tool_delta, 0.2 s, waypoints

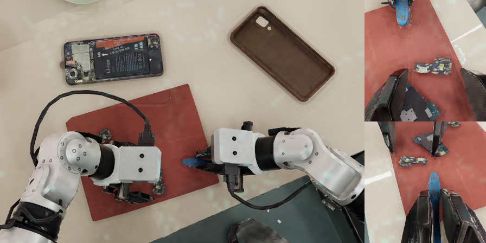R 31 899 180, -84 55 0, 1 2 100, 11. L -48 912 154, 63 77 -11, -11 -4 -99, 52. Camera 933, 0 97 26, 100 0 0

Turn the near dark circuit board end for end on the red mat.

R500500500500500500489 L510496490522502480501
